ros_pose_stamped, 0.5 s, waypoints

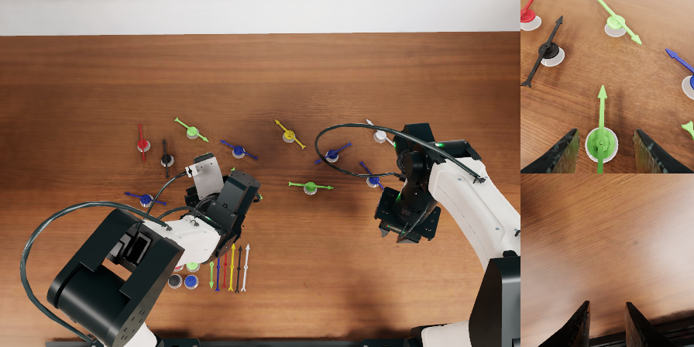R 220 -215 89, -18 6 -98, -41 -91 2, 25. L 343 150 32, 72 28 -64, 36 -93 -1, 40. Camera 9 28 897, 38 1 -92, 0 -100 -1
right_pose: {position: {x: 0.2203, y: -0.2147, z: 0.0888}, orientation: {x: -0.973, y: 0.211, z: 0.092, w: 0.011}}
right_gripper: {position: 0.0245}
left_pose: {position: {x: 0.3429, y: 0.1499, z: 0.0321}, orientation: {x: -0.890, y: -0.165, z: -0.418, w: 0.082}}
left_gripper: {position: 0.0397}

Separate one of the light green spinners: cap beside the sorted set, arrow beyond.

right_pose: {position: {x: 0.2202, y: -0.2150, z: 0.0889}, orientation: {x: -0.973, y: 0.211, z: 0.092, w: 0.011}}
right_gripper: {position: 0.0242}
left_pose: {position: {x: 0.3433, y: 0.1522, z: 0.0179}, orientation: {x: -0.895, y: -0.159, z: -0.409, w: 0.085}}
left_gripper: {position: 0.0395}
